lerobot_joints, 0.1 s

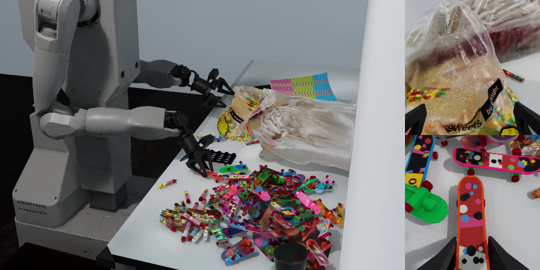R joints 15 0 16 104 -26 -31 -50, 488 -152 16, 67 -32 -67, -42 -91 1, 32. L joints -31 14 -2 -125 -6 26 -2, 448 243 146, 93 -1 -36, -13 -95 -29, 89. Camera 975 -1714 903, -28 87 -41, 95 31 0
{"right_j1.pos": 14.5, "right_j2.pos": 0.3, "right_j3.pos": 16.4, "right_j4.pos": 104.2, "right_j5.pos": -25.8, "right_j6.pos": -31.3, "right_j7.pos": -49.7, "right_grip.pos": 35, "left_j1.pos": -31.1, "left_j2.pos": 14.0, "left_j3.pos": -1.8, "left_j4.pos": -125.0, "left_j5.pos": -5.7, "left_j6.pos": 25.5, "left_j7.pos": -1.5, "left_grip.pos": 99}

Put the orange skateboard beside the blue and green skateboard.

{"right_j1.pos": 14.7, "right_j2.pos": 0.0, "right_j3.pos": 17.1, "right_j4.pos": 106.5, "right_j5.pos": -27.0, "right_j6.pos": -32.4, "right_j7.pos": -51.3, "right_grip.pos": 22, "left_j1.pos": -31.1, "left_j2.pos": 14.0, "left_j3.pos": -1.8, "left_j4.pos": -125.0, "left_j5.pos": -5.7, "left_j6.pos": 25.5, "left_j7.pos": -1.5, "left_grip.pos": 99}
